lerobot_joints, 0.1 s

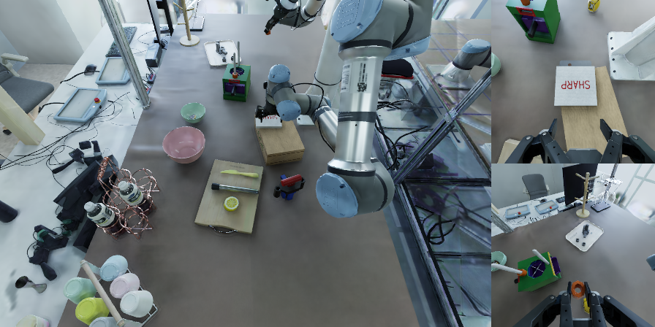R joints 12 -59 152 -153 70 115, 299 -283 320, 43 -28 -86, -53 -85 1, 29. L joints -29 -93 -128 -105 -113 15, 289 259 164, 0 -22 -97, -100 -3 0, 88. Camera 397 1114 1000, 1 -59 -81, -100 -2 1
{"right_j1.pos": 11.8, "right_j2.pos": -59.0, "right_j3.pos": 151.8, "right_j4.pos": -152.8, "right_j5.pos": 69.9, "right_j6.pos": 115.3, "right_grip.pos": 33, "left_j1.pos": -28.7, "left_j2.pos": -92.6, "left_j3.pos": -128.3, "left_j4.pos": -105.1, "left_j5.pos": -112.8, "left_j6.pos": 14.6, "left_grip.pos": 100}

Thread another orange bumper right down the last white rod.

{"right_j1.pos": 20.4, "right_j2.pos": -63.3, "right_j3.pos": 147.0, "right_j4.pos": -128.2, "right_j5.pos": 67.9, "right_j6.pos": 88.6, "right_grip.pos": 0, "left_j1.pos": -28.7, "left_j2.pos": -92.6, "left_j3.pos": -128.3, "left_j4.pos": -105.1, "left_j5.pos": -112.8, "left_j6.pos": 14.6, "left_grip.pos": 100}
